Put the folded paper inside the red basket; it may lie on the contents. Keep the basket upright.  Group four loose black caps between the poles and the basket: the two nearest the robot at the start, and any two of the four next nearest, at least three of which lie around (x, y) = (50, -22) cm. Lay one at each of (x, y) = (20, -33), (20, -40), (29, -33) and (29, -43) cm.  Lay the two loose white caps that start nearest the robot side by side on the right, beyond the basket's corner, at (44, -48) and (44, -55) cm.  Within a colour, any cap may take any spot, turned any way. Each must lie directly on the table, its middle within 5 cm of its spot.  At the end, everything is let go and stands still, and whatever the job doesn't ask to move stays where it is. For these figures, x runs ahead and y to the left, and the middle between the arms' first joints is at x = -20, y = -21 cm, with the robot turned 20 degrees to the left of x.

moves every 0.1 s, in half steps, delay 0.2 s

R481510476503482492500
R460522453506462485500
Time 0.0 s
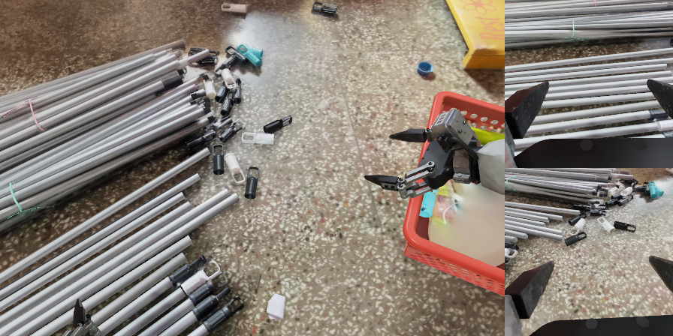C558 R552626332433559545556500583102e659528246 L428620267456558569584500554102e501566131

R450534440508450479491
R450542440508446476491
R453544442508444476489
R457542448510444477493
R460544450510444477491
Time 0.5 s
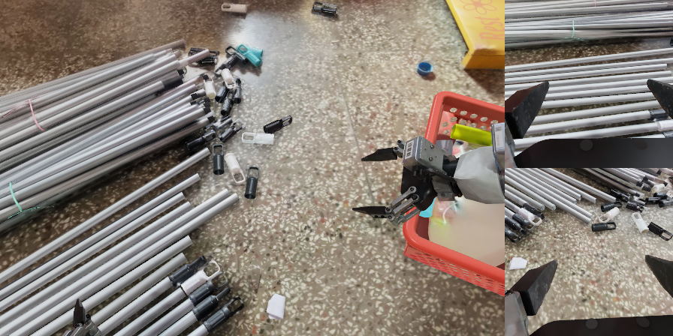C558 R542633320431568524521488597094e659527259 L428620267456558569584500554102e501566131

R459544452508444476494
R460540457510446477492
R458538459510446477494
R460540457510444477491
R456538459511444478494
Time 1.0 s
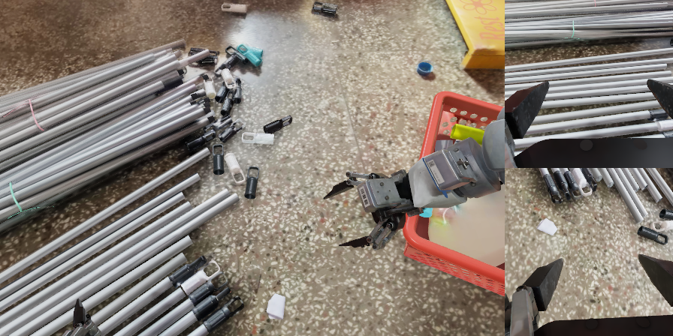C558 R533644307442582497469481593083e651532280 L428620267456558569584500554102e501566131

R454540458508446479491
R452540457508446479494
R454542458510446477492
R454542455510446477495
R452544451510444477500
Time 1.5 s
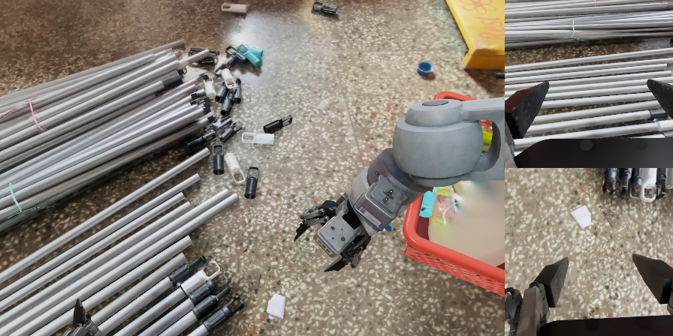C558 R524655295467593481425486565072e634548291 L428620267456558569584500554102e501566131

R450546450510444477500
R453542452507452480500
R460538457508460483500
R480524477504478491500
R493510492501492496500e477500510
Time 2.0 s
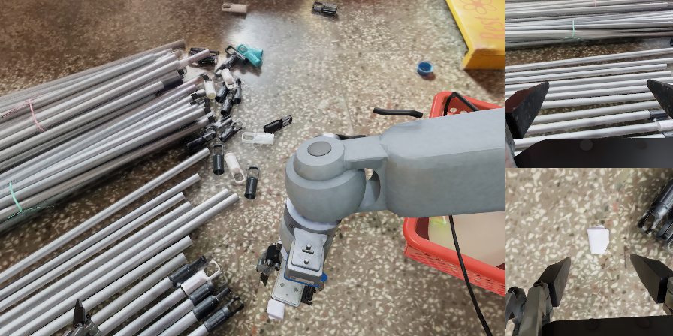C558 R513666282495598480403500523069e608563297 L428620267456558569584500554102e501566131

R505504506e496494512
R501500506
hold
hold
hold
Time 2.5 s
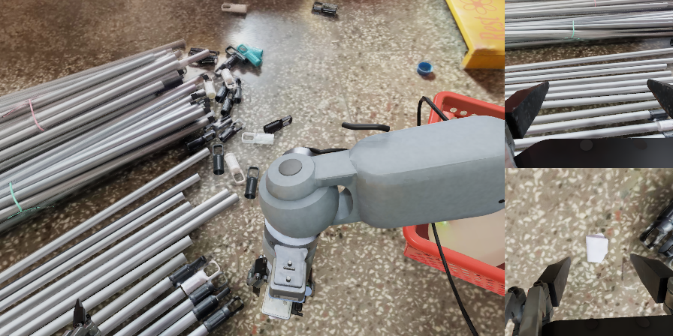C558 R511668280499598481401503517069e600565298 L428620267456558569584500554102e501566131

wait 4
R501526498
R501552498
R503564492
R504562488
R501546488
R502532491
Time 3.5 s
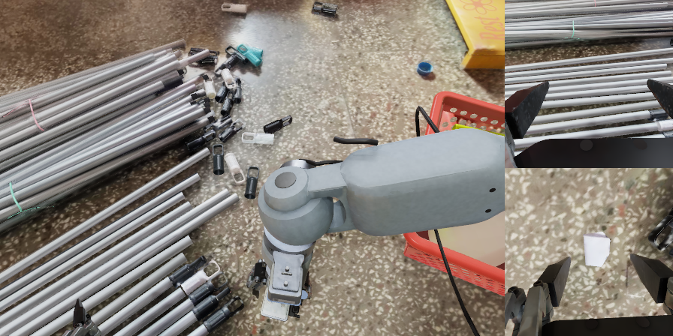C558 R511676280499598481401502517069e599566297 L428620267456558569584500554102e501566131

R501516496500500500460
R501506496499500502460
R500502497499500502464
R501502498500500500483
R500502497500500500491
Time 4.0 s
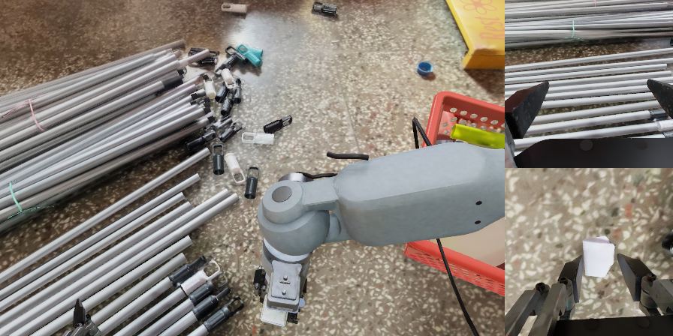C558 R511682279499598480401502517033e597568295 L428620267456558569584500554102e501566131

R500502497500500500491
R500502497500500500492
R500480500
R502458501
R498434506
R494424508
R492448507e508480526
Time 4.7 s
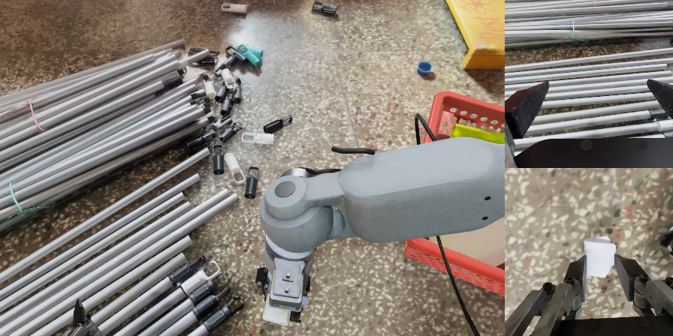C558 R513677279500598480402503517032e599567296 L428620267456558569584500554102e501566131

R492478501e500488517
R497496500
hold
R496498499
hold
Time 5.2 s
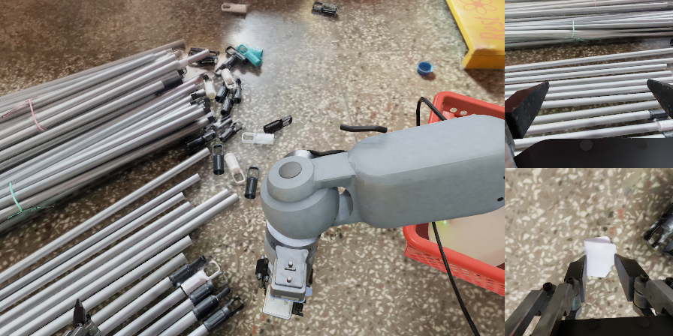C558 R512669280499598481402503517032e602562300 L428620267456558569584500554102e501566131

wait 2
R512468507501504498490
R528436516501510496490
R550408533500518493490
R564396541502522491490
R586406552503524490490e578418543
R598422556503526490490e583404540
R612444571504526488490
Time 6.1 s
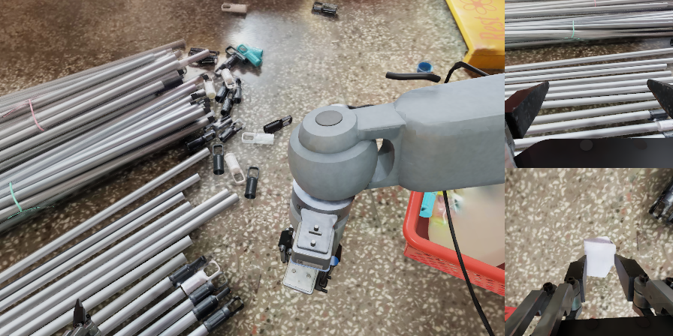C558 R524651287503598480405509531031e612554304 L428620267456558569584500554102e501566131

R613454570504528488490
R619464572505530486490
R620470570504530485490
R623476572504530485490
R625482574504532485490
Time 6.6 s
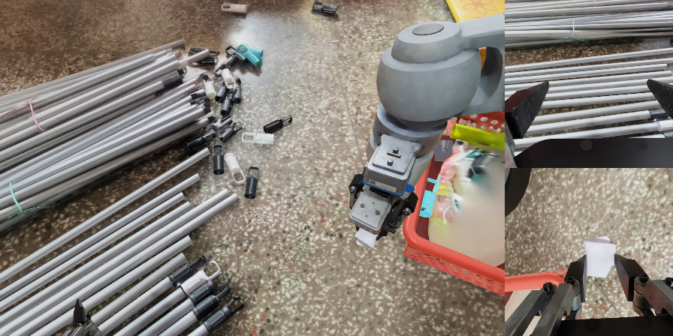C558 R556638304510598481419519555031e633528308 L428620267456558569584500554102e501566131

R628486576504532485490
R630488577504532485490
R631492576502530484490
R631496576502530484490
R631504576504530485490
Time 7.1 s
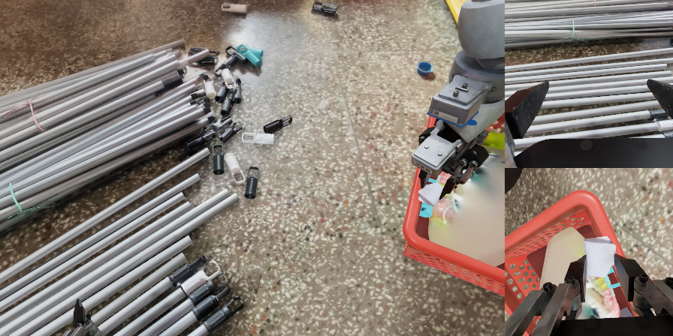C558 R584634320515597479437526574031e644508307 L428620267456558569584500554102e501566131

R635508576504528485490
R630528567502526484490
R622546564504526485490
R582568537500522490490
R554578518502516491490
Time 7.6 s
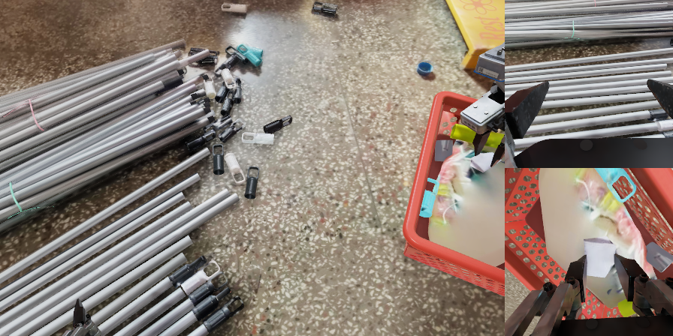C558 R615637337521595477460530587031e646499306 L428620267456558569584500554102e501566131

R523566502501508496490
R514546501
R509522502498500499524
R504508501498500499524
R505500504501500498520
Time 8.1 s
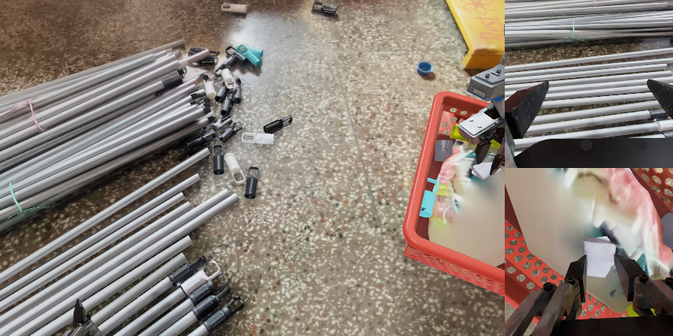C558 R624651340522594475469531590033e644510306 L428620267456558569584500554102e501566131

R503500502500500500506
hold
R506498499
R501500498
hold
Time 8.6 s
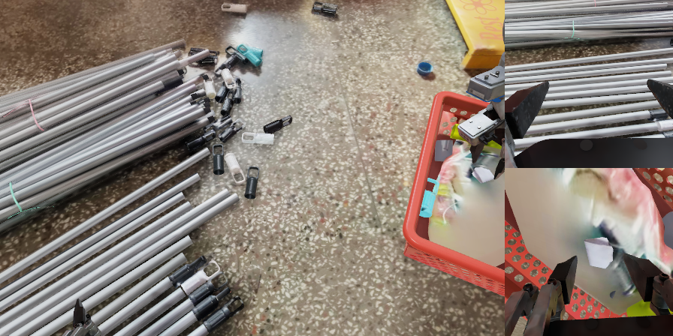C558 R625652340522594475469531590054e644511306 L428620267456558569584500554102e501566131

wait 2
R496476502
R494450505
R468424523505498506500
R441414536509496514500
R406438549513494520500
R386466559515492524500
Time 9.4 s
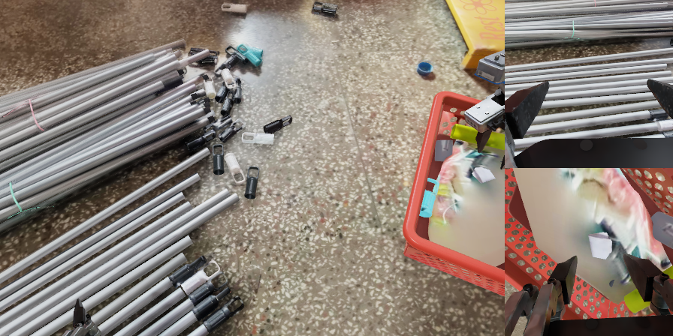C558 R621641342520595476468529590054e645505306 L428620267456558569584500554102e501566131

R370490560515492526495
R372498564516494525495
R372506561517494528494
R375510564517494528500
R379514564517494528500e475574504
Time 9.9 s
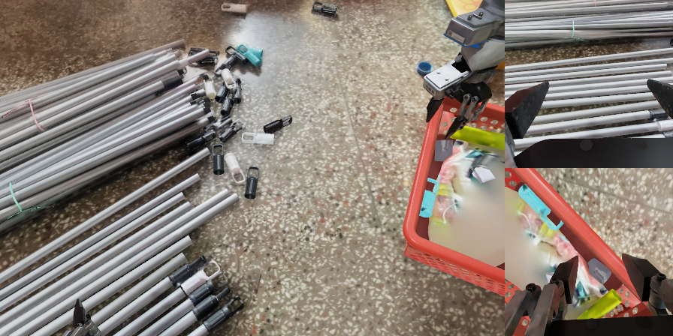C558 R588636357499600490458508590049e642510307 L428620267456558569584500554102e501566131

R375516564517494528500
R379520562517494528495
R379522562517494528495
R383526562517494528494
R383530562517494528500
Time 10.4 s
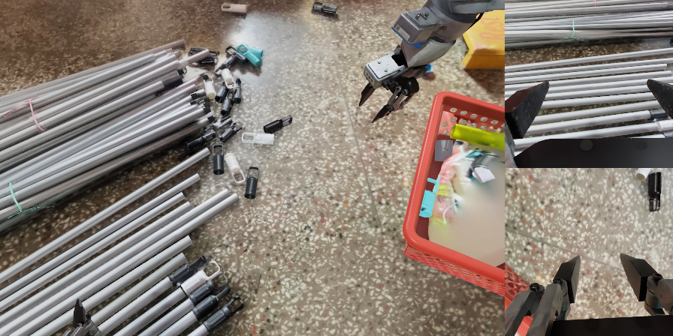C558 R559641371478597502453487587046e635526309 L428620267456558569584500554102e501566131

R387540560515496526500
R390550557514496525500
R407568550512496521500
R421580546511496518500
R449578534508498513500
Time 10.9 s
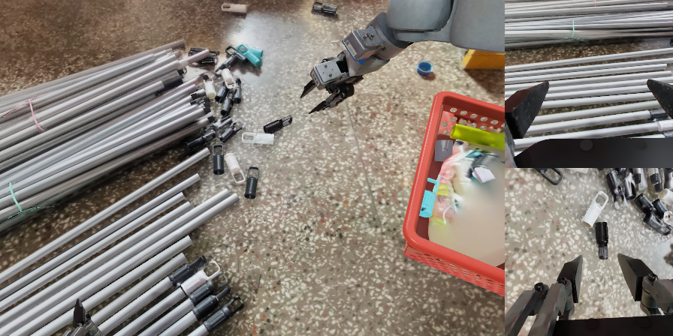C558 R528650386454588513453464581041e619544310 L428620267456558569584500554102e501566131

R471568526506500509500
R496538519
R504514508
R504498508
R501498506
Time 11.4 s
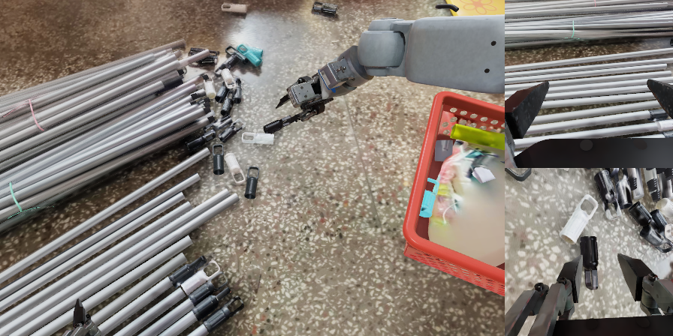C558 R517665391446582516455455578041e603553310 L428620267456558569584500554102e501566131

R502498504
hold
hold
hold
hold
R496520499
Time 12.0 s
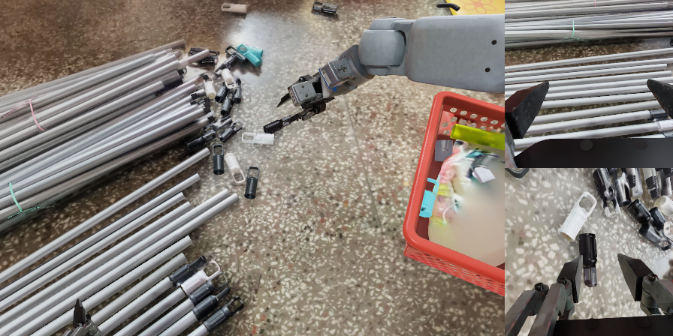C558 R517664392446582517456455578041e602554311 L428620267456558569584500554102e501566131

R491542498
R485556496
R485552504
R486540509
R488534509
R494526508
